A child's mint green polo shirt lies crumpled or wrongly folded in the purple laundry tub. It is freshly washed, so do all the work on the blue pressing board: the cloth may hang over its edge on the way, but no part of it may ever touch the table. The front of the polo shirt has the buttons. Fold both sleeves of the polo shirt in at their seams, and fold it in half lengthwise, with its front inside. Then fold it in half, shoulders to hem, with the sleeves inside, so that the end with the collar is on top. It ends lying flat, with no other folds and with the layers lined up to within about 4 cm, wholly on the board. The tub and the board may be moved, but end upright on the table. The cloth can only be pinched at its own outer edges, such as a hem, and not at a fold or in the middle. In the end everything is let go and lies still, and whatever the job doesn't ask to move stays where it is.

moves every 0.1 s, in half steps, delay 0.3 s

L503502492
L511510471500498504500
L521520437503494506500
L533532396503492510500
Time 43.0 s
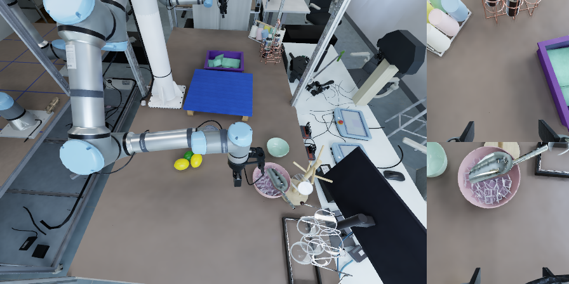C555 R528688336506600500501500400087 L524679732520598496473502404087

L538548351503488514500
L538562309504486516500
L530578272504484518500
L513588241504482518500
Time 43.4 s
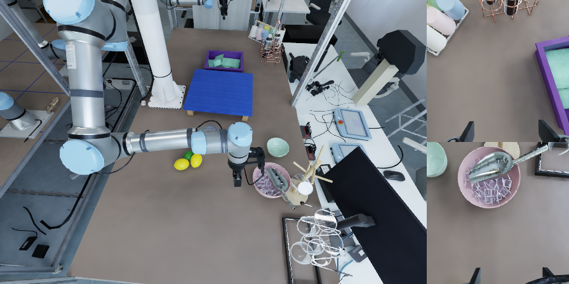C555 R528688336506600500501500400087 L526681726518598497474502403087

L504570292503486514500
L485574280501486514500
L466576272501486512500
L446582256499484514500
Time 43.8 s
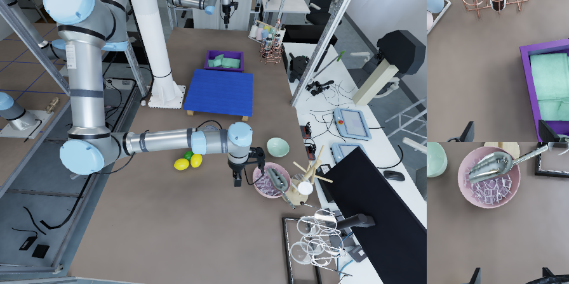C555 R528688336506600500501500400087 L530690701511599500481502402087

L451564306499488510500
L440560311499488510500
L435554328499488508500
L433546344499490508500
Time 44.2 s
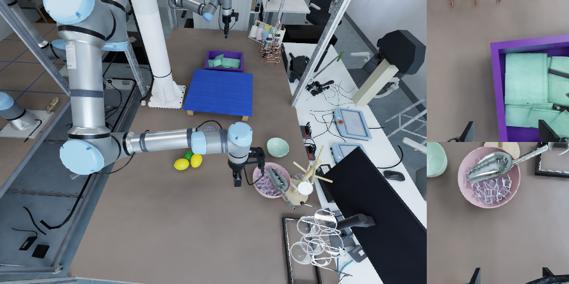C555 R528688336506600500501500400087 L527699674505600501486502401087

L442536375499492506500
L459524414498494504500
L474514448
L487506473
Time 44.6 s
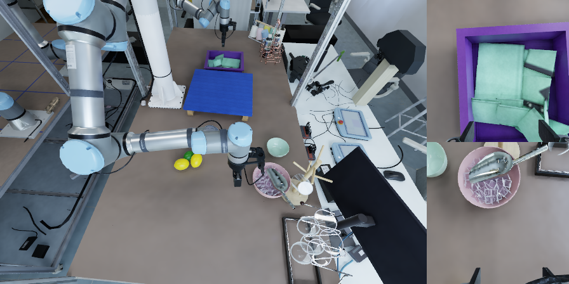C555 R528688336506600500501500400087 L520706654501600501491501400087

L495502487
L497500492
L500498496
hold
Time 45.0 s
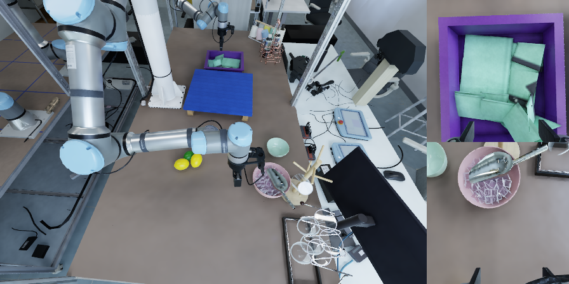C555 R528688336506600500501500400087 L516708646500600500493500400087

hold
hold
hold
L512510501
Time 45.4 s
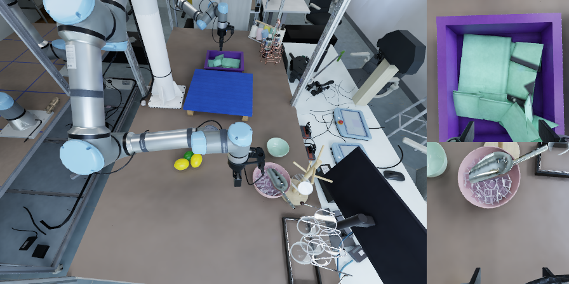C555 R528688336506600500501500400087 L516708645500600500493500400087

L538534496500504500500
L573568488500506502500
L613600480500510502500
L646624470500512502500
L665634462500514502500
L667630458500514502500
L653614460500514502500
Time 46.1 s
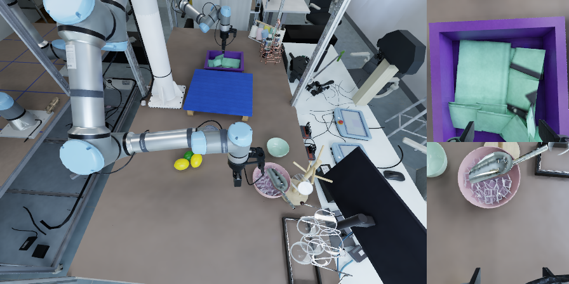C555 R528688336506600500501500400087 L523715644500600500491500400087

L619586467500510502500
L580558479500508502500
L547534487
L526518495
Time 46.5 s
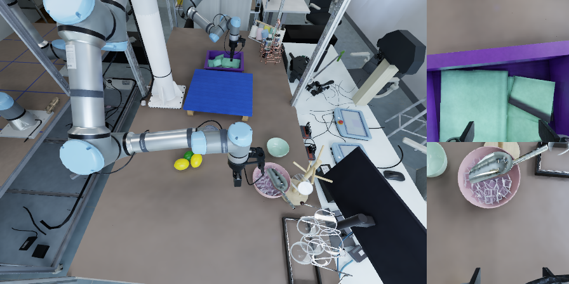C555 R528688336506600500501500400087 L543730639499600501485500401087

L512508499
L506504499
hold
hold
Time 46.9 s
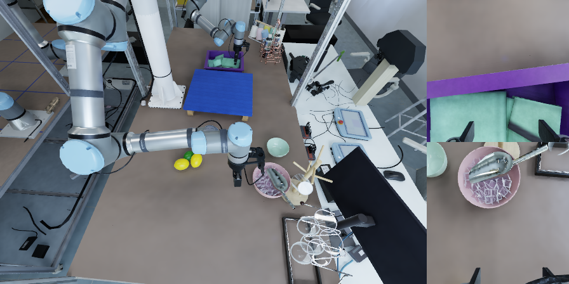C555 R528688336506600500501500400087 L550735637498600501483500402087

hold
hold
hold
L498500500500498500460
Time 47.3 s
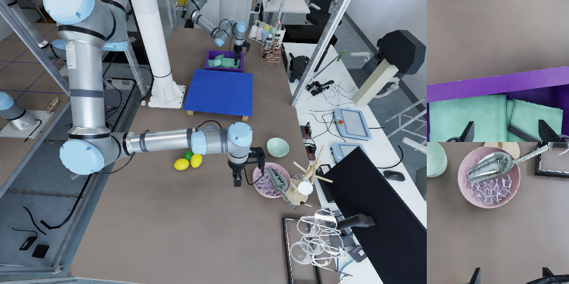C555 R528688336506600500501500400087 L551736637498600501482500402087

L498502500500500500460
L498506502500500500460
L498508502
L498510500500500500460
L496512502500500500468
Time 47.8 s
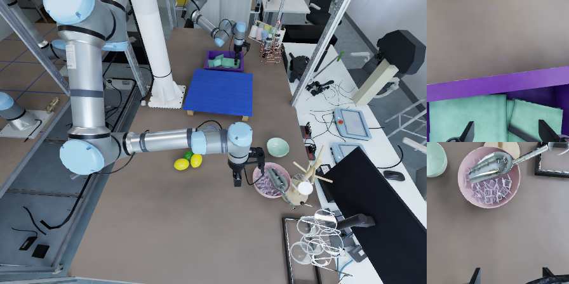C555 R528688336506600500501500400087 L551736637498600501483500402087

L496512502500500502479
L496512502500500502479
L498512502500500502490
L498512500
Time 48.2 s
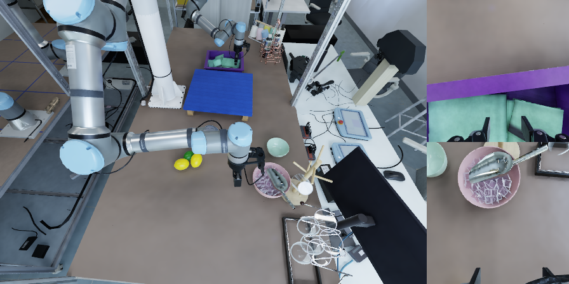C555 R528688336506600500501500400087 L551736637498600500483500402041

L498510500
L498510498
L498510498
L498510498
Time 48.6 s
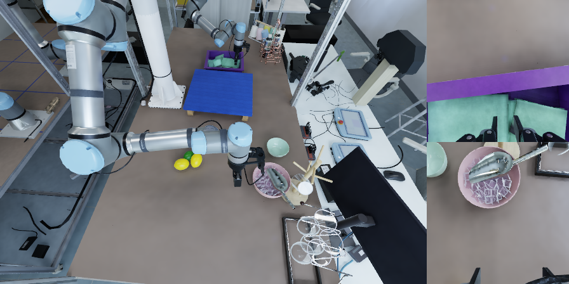C555 R528688336506600500501500400087 L550737637498600500483500401026

L498510498
L498512500
L498510500
L500510500
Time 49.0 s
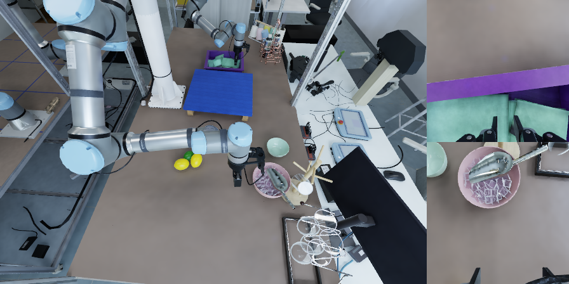C555 R528688336506600500501500400087 L550738637498600500483500401026

L500510500
L500512500
L500512500
L500512498
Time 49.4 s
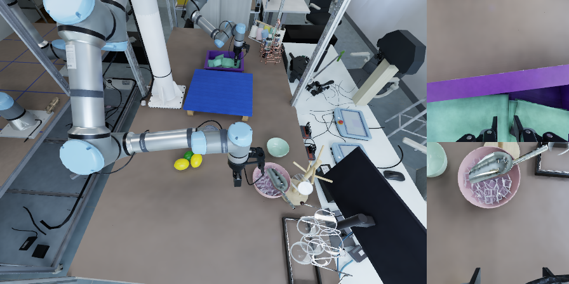C555 R528688336506600500501500400087 L550739637498600500483500401026

L498510498
L498510498
L498510498
L500512500
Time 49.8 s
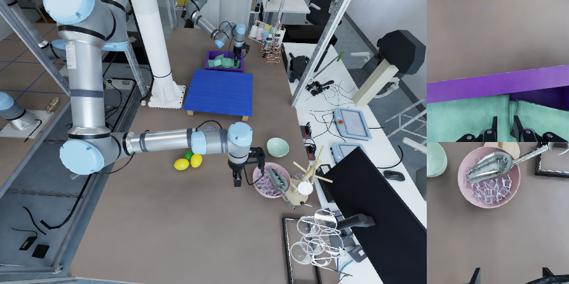C555 R528688336506600500501500400087 L550740638497600500483500401026

L500512500
L500510500
L500510500
L500510498
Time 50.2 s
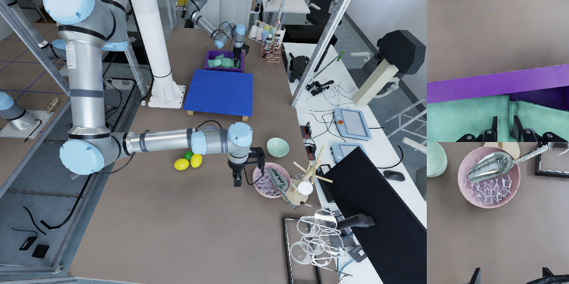C555 R528688336506600500501500400087 L550741638497600500483500401026

L500510498
L500510498
L500512498
L500512498
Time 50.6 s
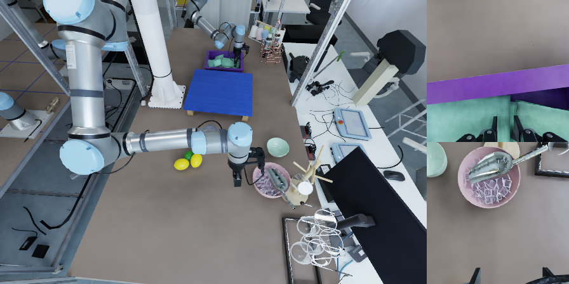C555 R528688336506600500501500400087 L550742638497600500483500401026

L500510498
L500510498
L500510500
L500510500
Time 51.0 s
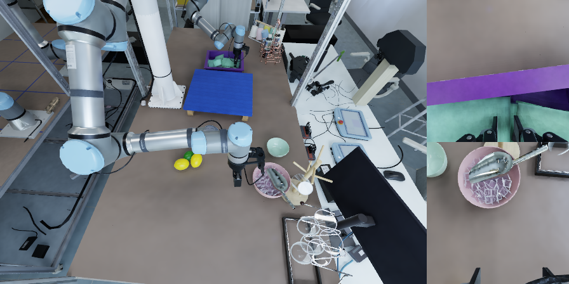C555 R528688336506600500501500400087 L550743638497600500483500401026

L500510500
L500512498
L500512498
L500500500
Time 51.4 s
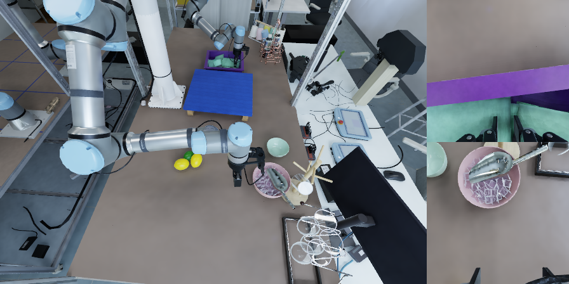C555 R528688336506600500501500400087 L550744638497600500483500401026

L500500500
L498498500
L500496500
L500494500
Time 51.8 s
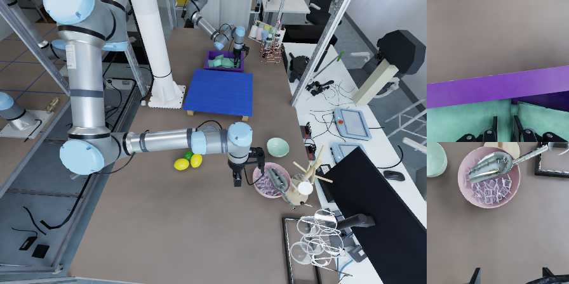C555 R528688336506600500501500400087 L550744638498600500483500401026

L500494500
L500496502
L500498502500500500474
L500500500500500500474
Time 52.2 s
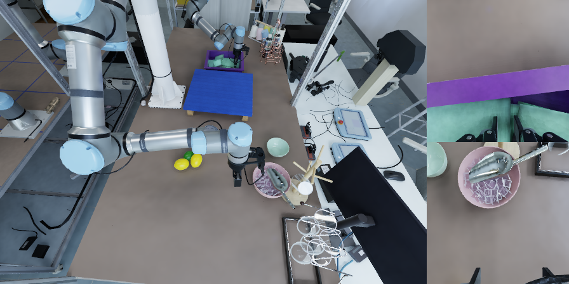C555 R528688336506600500501500400087 L550744638497600500483500401026

L500500500500500500474
hold
L500500500500500500488
L500500500500500500488
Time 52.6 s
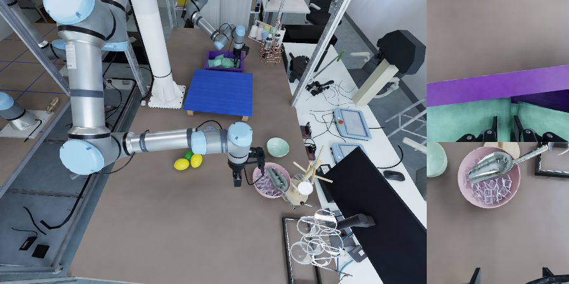C555 R528688336506600500501500400087 L550744638498600500483500401019

L500500500500500500488
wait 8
L492452505499500492490
L485404508496500484490
L477358512495500476490
L471328515495500470490
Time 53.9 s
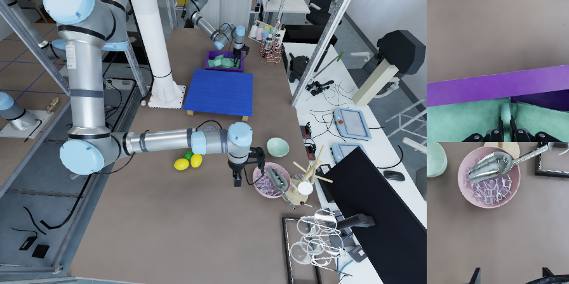C555 R528688336506600500501500400087 L550744638498600500483500401012

L477360512495500476490
L477350510497496474490
L479344510497494474490
L479326510499488472490
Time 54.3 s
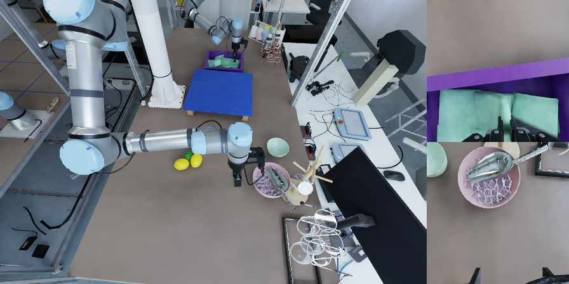C555 R528688336506600500501500400087 L548729639506600499483500402012

L485360508498490478490
L485352510500488478490
L485346510500486478490
L483328510499484476490
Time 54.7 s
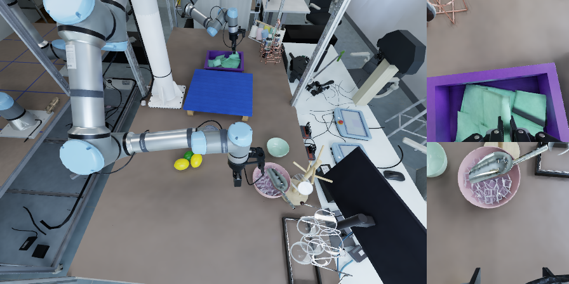C555 R528688336506600500501500400087 L545711640516599498485500401012

L481312510499482472490
L485352508498486478490
L485348510498486478490
L485342510499486476490
